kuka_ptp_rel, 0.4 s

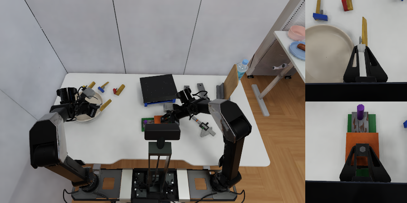R joints 30 112 -64 14 43 -54, 279 -42 60, -4 77 -64, 100 5 0, 22. L joints 11 90 -52 15 -32 36, 332 304 109, 58 -40 -71, -58 -82 -1, 14. Camera -133 22 853, 56 -1 -83, 0 -100 1

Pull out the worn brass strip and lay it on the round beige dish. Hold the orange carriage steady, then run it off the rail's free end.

R: GRIP(0.0)
L: PTP_REL {A1 4.46, A2 -0.77, A3 2.33, A4 -3.59, A5 2.28, A6 -4.02}
L: GRIP(0.0)
